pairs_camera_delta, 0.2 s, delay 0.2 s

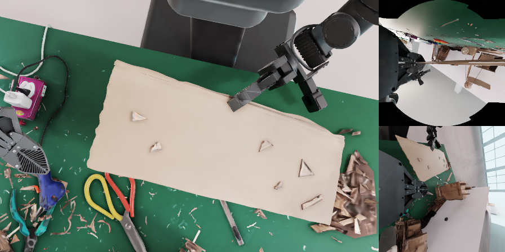R -243 69 662, 59 62 51, -66 74 -14, 0. L 95 -46 874, -77 55 -32, 31 -12 -94, 3. Camera 983, 0 -19 -98

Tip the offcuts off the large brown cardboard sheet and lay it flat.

R: position x=-4 y=+2 z=-9 rotation rx=-0.4 ry=-0.1 rz=+0.3 | L: position x=+4 y=+19 z=-15 rotation rx=+0.6 ry=-2.4 rz=-0.6 grip=-3
